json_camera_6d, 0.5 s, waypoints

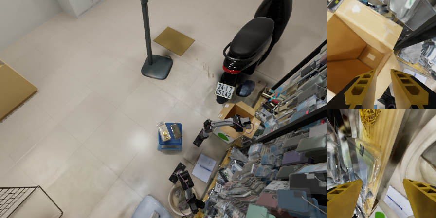R 342 906 1548, 61 51 61, -73 6 68, 84. L 737 191 1558, 48 41 78, -9 90 -42, 28. Camera 1801, 0 -42 -91
{"right": {"position": [0.342, 0.906, 1.548], "rotation": [-0.313, 0.857, -0.408, -0.731, 0.056, 0.680], "gripper": 0.084}, "left": {"position": [0.737, 0.191, 1.558], "rotation": [0.873, -0.136, -0.468, -0.087, 0.902, -0.423], "gripper": 0.028}}

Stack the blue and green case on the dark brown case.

{"right": {"position": [0.358, 0.922, 1.551], "rotation": [-0.373, 0.849, -0.374, -0.693, 0.013, 0.721], "gripper": 0.083}, "left": {"position": [0.737, 0.191, 1.558], "rotation": [0.873, -0.136, -0.468, -0.087, 0.902, -0.423], "gripper": 0.028}}
